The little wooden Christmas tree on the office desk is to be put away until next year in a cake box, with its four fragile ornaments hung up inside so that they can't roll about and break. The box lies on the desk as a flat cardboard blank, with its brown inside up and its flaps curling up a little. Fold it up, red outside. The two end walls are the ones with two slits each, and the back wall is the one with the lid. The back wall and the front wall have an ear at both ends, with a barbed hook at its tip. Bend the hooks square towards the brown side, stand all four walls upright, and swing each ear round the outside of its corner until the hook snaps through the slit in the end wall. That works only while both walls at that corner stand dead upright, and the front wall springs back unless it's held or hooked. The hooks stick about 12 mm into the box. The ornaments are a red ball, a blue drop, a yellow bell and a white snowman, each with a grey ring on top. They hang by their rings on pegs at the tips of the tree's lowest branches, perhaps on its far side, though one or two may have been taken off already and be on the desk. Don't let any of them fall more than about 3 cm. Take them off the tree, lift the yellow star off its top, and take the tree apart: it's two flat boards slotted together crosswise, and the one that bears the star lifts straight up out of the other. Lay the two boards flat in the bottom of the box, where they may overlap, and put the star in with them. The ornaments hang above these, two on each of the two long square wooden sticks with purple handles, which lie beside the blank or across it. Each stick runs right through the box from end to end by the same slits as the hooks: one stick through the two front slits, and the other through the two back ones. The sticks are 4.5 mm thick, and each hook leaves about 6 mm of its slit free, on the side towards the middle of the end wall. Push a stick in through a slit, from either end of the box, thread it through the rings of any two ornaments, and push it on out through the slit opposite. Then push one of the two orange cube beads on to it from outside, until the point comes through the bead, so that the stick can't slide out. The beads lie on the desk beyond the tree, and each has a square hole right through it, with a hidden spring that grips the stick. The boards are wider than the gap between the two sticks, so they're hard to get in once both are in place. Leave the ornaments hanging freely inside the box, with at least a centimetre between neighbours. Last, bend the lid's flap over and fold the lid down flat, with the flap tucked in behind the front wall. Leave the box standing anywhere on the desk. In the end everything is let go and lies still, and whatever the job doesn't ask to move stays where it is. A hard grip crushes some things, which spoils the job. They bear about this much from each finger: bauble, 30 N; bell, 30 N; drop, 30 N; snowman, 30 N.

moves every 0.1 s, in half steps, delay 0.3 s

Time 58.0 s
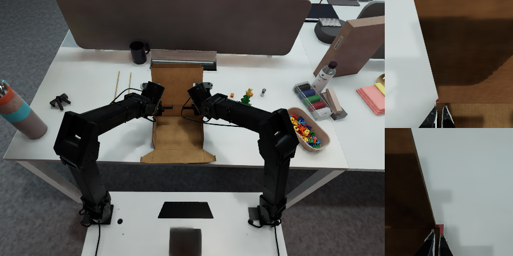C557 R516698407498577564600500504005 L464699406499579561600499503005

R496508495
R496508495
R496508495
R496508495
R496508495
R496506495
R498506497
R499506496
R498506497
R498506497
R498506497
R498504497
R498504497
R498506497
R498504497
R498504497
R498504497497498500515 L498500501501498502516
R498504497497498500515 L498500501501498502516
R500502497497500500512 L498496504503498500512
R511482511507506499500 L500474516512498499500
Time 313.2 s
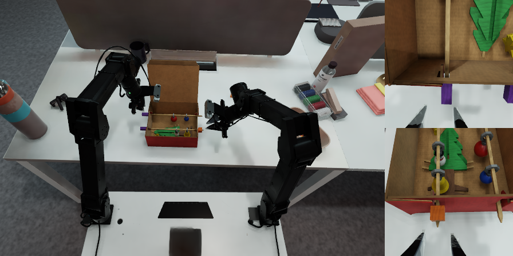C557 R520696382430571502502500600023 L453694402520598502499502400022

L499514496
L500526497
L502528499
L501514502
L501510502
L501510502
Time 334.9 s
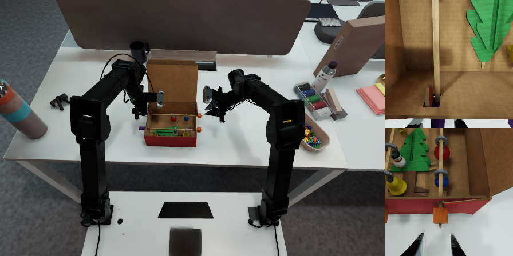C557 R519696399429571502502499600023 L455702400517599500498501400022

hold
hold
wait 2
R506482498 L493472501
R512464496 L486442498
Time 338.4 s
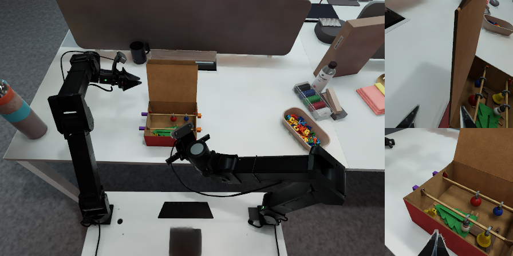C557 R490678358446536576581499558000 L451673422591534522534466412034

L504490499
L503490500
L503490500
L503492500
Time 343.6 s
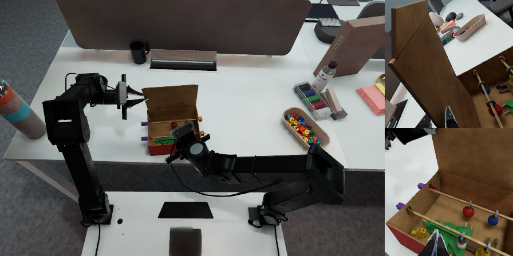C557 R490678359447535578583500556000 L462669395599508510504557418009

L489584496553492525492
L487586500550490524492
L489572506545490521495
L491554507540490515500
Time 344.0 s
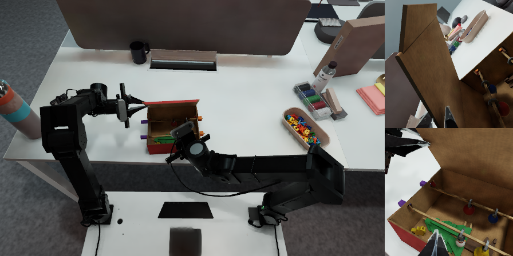C557 R490678359447535578583500556000 L463674390599502511505579439007

L492544509533490512500
L491530515521492511500
L492524516517492509498
L493526513521492507498
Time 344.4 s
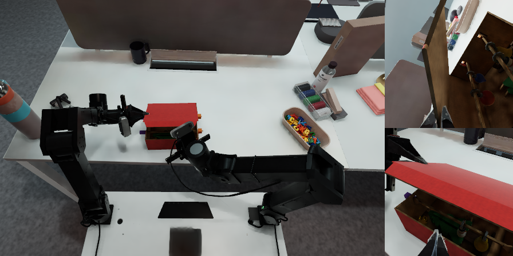C557 R490678359447535578583500556000 L462684386599503514502593463003

L493528511523492507498
L494526512522492505498
L494526512522492505498
L493520513517492505498
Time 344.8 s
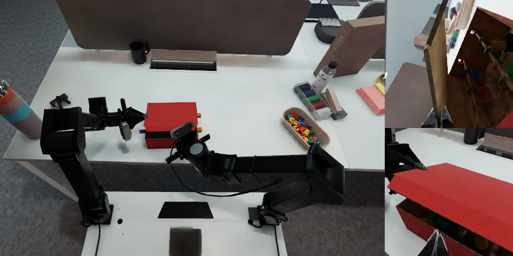C557 R490678359447535578583500556000 L462687386599503515501596472003

L494514515508492504498
L494510515504492505498
L496510514502492503498
L494510512502492503498
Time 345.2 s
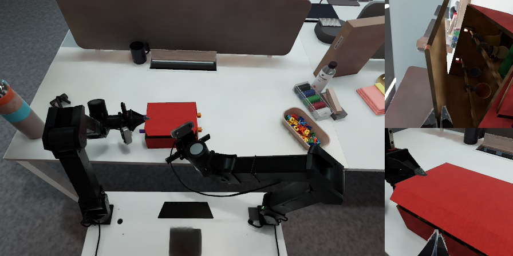C557 R490678359447535578583500556000 L462689386599503515501598480003

L494508512504492505498
L494508512502492503498
L497506510
L497504510
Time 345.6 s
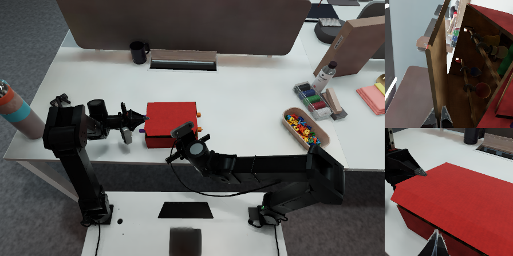C557 R490678359447535578583500556000 L462689386599503516500598480003

L498502507
L500502503
hold
hold
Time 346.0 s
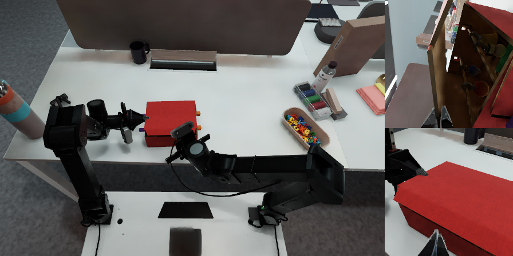C557 R490678359447535578583500556000 L461690387598503518500598481003

hold
hold
hold
hold
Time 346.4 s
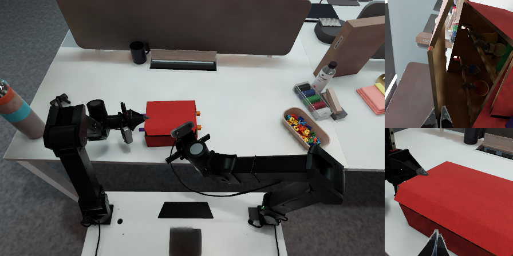C557 R490678359447535578583500556000 L461690387598504518500598481002

R488516514500496500500 L500504500503500500498
R476532531500492500500 L499506498506500501498
R466540537500488500500 L499504498
R466532534501488502500
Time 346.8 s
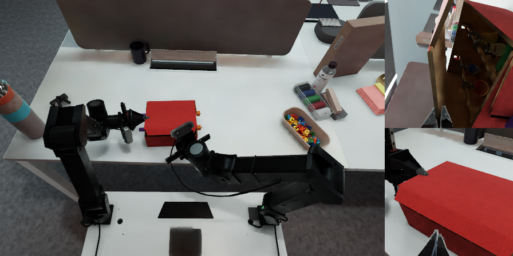C557 R490678360447535578583500556000 L461690388598504519500598482002

R475518520502490503500
R485514510502492503500
R489516506
R495524507
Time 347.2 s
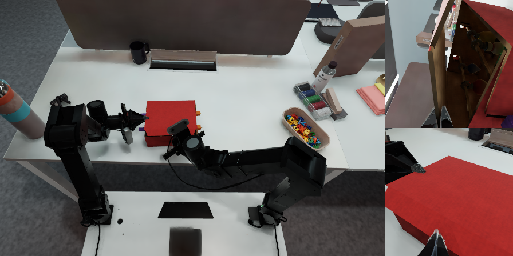C557 R486686367445536575581500559000 L461691388598504519500599483002

R498526504
R498516501
R500518503 L503500498
R499520506 L503498495
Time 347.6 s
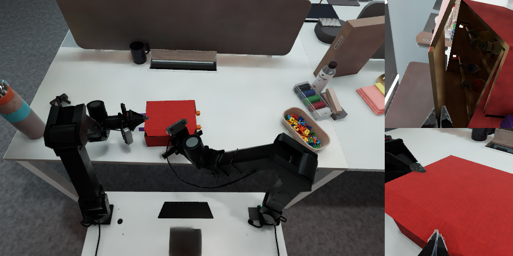C557 R484689369443534575580500561000 L461691388598504520499599484002

R501522507 L503498495
R502518509 L503498495
R500516510 L502498496
R499514511 L502498496
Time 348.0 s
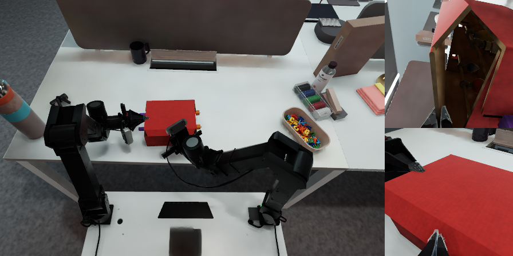C557 R484690370442533575579501561000 L461691388598504520499599484002

R499512508 L502498496
R501508504
R503506500 L502498496
R504506502 L502498496
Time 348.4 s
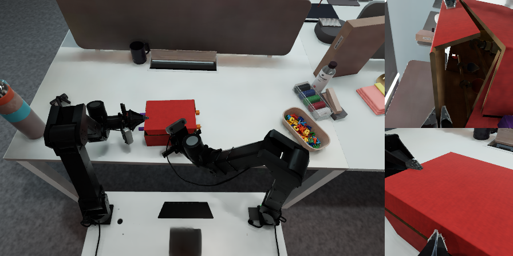C557 R483692372441534574578501562000 L461691388598504521499599484002

R504506502 L502498496
R504506502 L502498496
R504504502 L502498496
R503504500 L502498496
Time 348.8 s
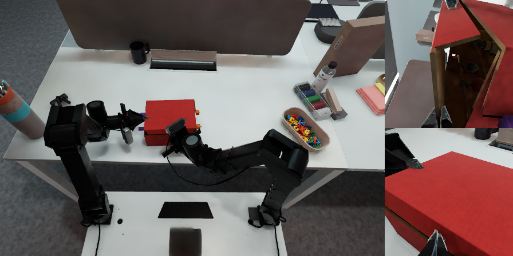C557 R483692372441534573578501562000 L461691388598504521499599484002

R503504500 L502500496
R503504500 L502500496
R503504500 L502498496
R503504500 L502498496
R503504500 L502500496
R503504500 L502500496
R502504506 L502498496
R503502510 L502498496
R502502509
R501496507
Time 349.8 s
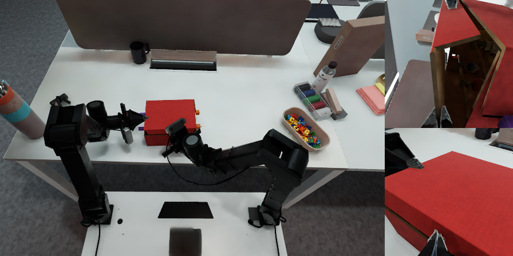C557 R483693372441534573578501563000 L461691388598504521499599484002

R498494504 L500504497504502499498
R496494501 L500510497510502500498
R494496499 L499512496514502499499
R493494501504500505500 L500514497516500500499
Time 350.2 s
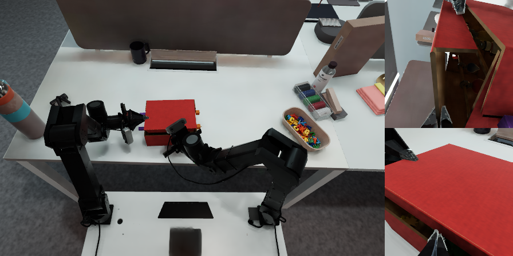C557 R484695373442537573578500562000 L461691388598504520499599484002

R494494499 L500510497512500499499
R494494499 L500506497507500499499
R494494499 L499502498
R493494498
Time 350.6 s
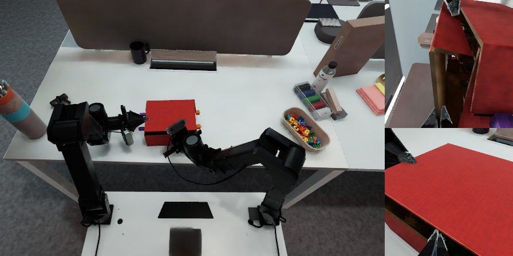C557 R484696373443536574579499562000 L461693388598502519500600491002

R494494499
R494494499
R494494499
R495494497
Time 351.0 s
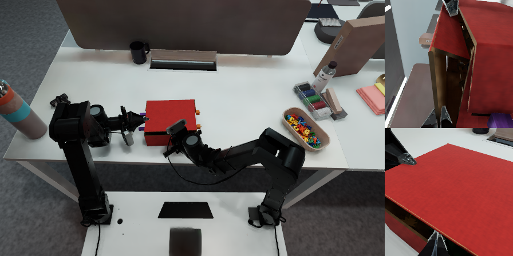C557 R484696373443536574579499562000 L461693388598502520500600492002

R496494498
R496496498
R496496498
R497496500
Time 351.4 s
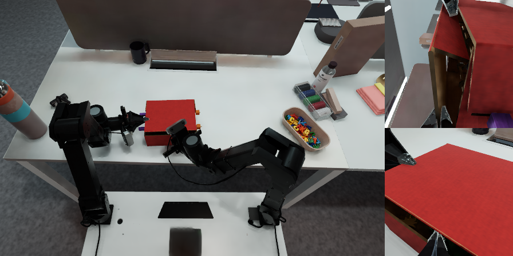C557 R484696373443536574579499562000 L461693388598502520500600492002

R497496500
R497496500
R497496500
R497496500
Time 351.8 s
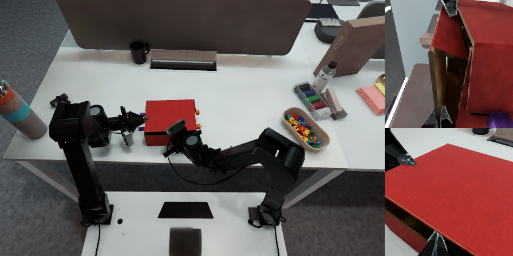C557 R484696373443535574579499562000 L461693388598502520500600493002

R497496500
R497496500
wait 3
R501492494 L500500500497500500514
R500488487 L500498500494500499511
R502484486491502492500 L482496506493484501508
R504488489481502482500 L463500514488468501500
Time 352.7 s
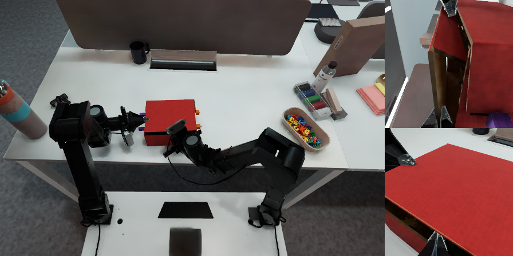C557 R484696373442535574579500562000 L461693387598502519500600494004

R509496493473502475500 L451498521491458502500
R513506490468502472500 L445494531494452502500
R513508487466500470500 L448464534498450504527
R512506486466500470500 L450436534500448503527
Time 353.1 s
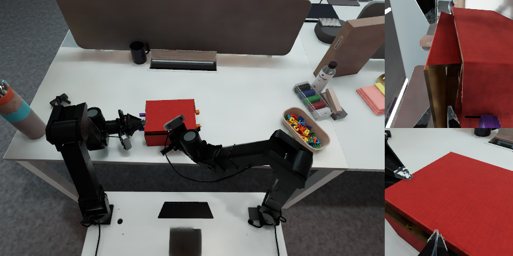C557 R483690372443540572579500562000 L458693384598502522499600493013

R513506487468500472500 L454422532500446503516
R514508489469500474500 L452428530496448501500
R517518489475500479500 L460450529493458498500
R514522499486500486500 L471478528492472496500
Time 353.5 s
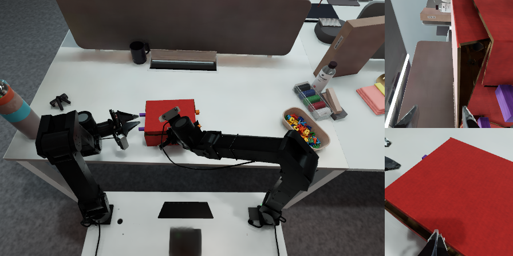C557 R482685372450560563579501562000 L451684385589504545498600496039

R511520511493500491500 L480494526492480496500
R507516522497500492500 L481492525495482497500
R506516523497500492500 L481490525498482497500
R506524513498500494500 L480490523498482497500
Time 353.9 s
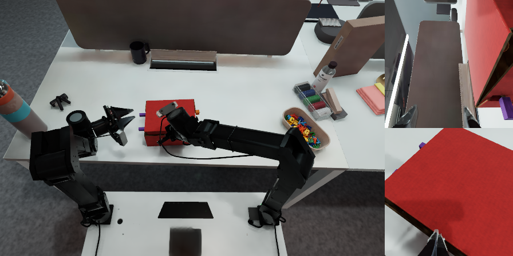C557 R483686373455569557579501561000 L448679385584505554498600495039

R507530502496498495500 L480490523498482497500
R506532495496498495500 L485492520499486498500
R507532492496500495500 L490494513500492500500
R507530492498500494500 L495496507
